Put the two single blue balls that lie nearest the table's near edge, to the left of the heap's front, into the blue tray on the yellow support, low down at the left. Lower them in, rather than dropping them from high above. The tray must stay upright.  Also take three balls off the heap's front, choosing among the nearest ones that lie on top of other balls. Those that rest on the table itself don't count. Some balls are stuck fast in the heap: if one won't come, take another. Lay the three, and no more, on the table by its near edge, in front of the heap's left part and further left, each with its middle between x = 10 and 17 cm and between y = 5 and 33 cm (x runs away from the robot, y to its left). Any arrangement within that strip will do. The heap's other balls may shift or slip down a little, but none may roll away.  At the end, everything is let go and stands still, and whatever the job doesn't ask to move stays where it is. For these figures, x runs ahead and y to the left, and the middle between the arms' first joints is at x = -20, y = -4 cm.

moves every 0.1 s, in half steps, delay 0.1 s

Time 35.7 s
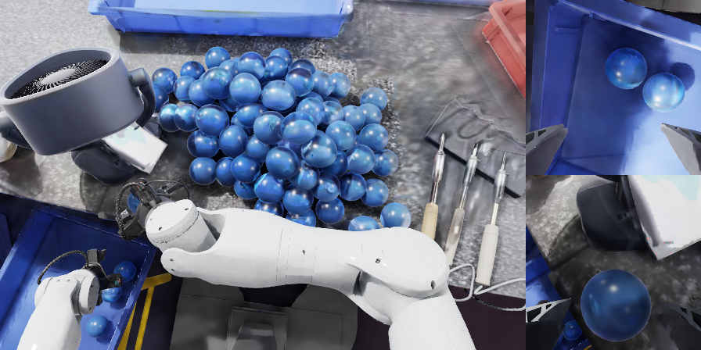C573 R437678289447574540575521562074e548622249 L386749253480596518496518402079e409639178

R516474496
R514474496
R512476496
R506486499
R504496501
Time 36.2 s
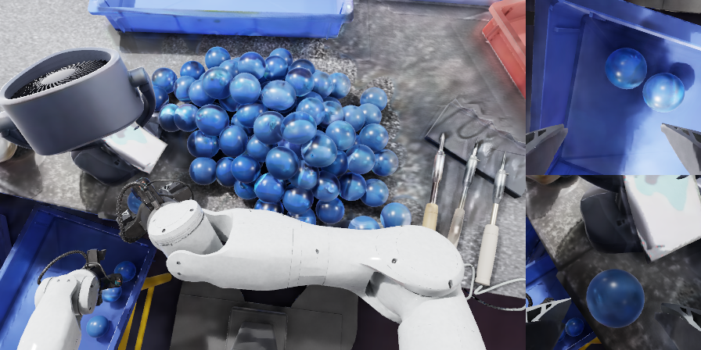C573 R440672287446574540575521562074e552621249 L386749253480596518496518402079e409639178

hold
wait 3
R502496500498502502500e504502497
R508490499493506507500e513514490
R520482499486514514500e527528476
R536476501480520519500e539540462
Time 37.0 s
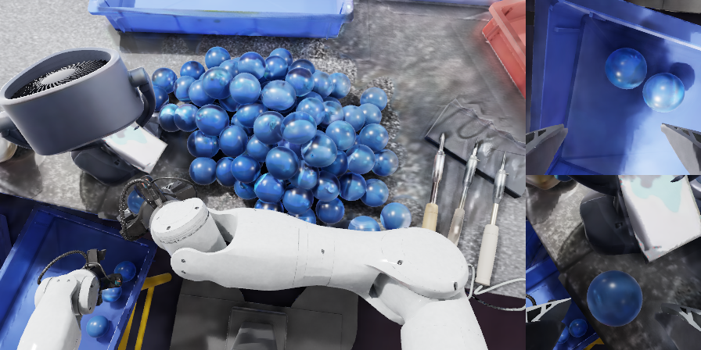C573 R441670287445574539577525559074e554623247 L386749253480596518496518402079e409639178

R553470505477526523500e550548449
R574468512475532526500e558552434
R597470517475536526500e564552421
R622476518477538523500e568546410
R641482515480540519500e569538400
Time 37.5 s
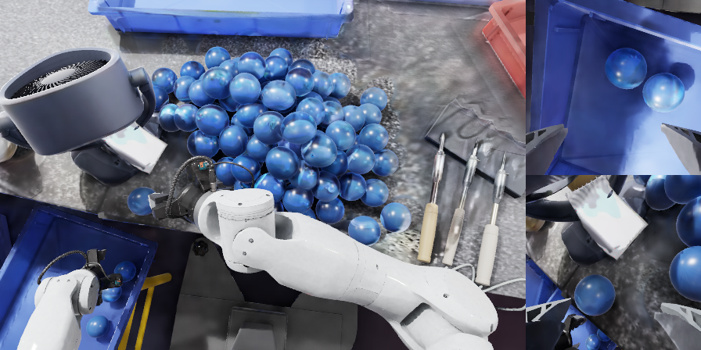C573 R460662290441570540580551530074e568633232 L386749253480596518496518402079e409639178

R657488509484540512500e568528394
R661492498487538508500e564516394
R660494488490534501500e563504397
R650496478491530495500e556492404
R633494472495524493500e549484413
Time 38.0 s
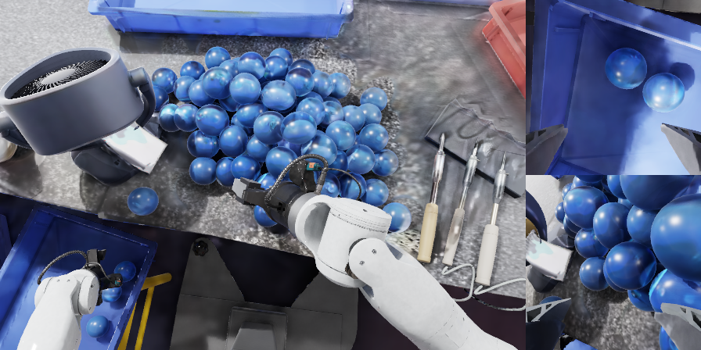C573 R500658291451571550581559497074e584638208 L386749253480596518496518402079e409639178

R611492469499518490500e542480426
R589492470499514490500e534478441
R563494473499510492500e525482458
R536498483499506494500e513488476
R513500492e505496491
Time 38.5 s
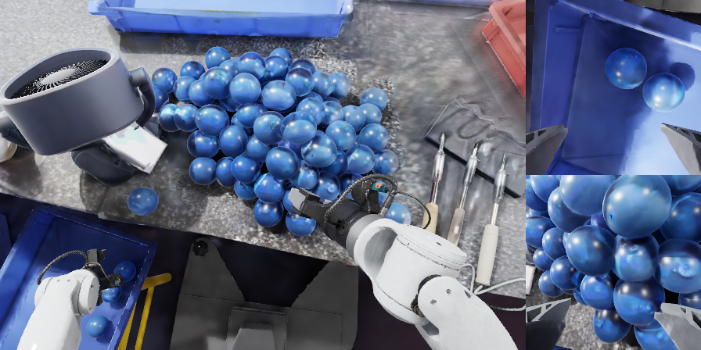C573 R523656285463575555584552485074e593634192 L386749253480596518496518402079e409639178

hold
hold
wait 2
R500514500
R498524500
R496532499
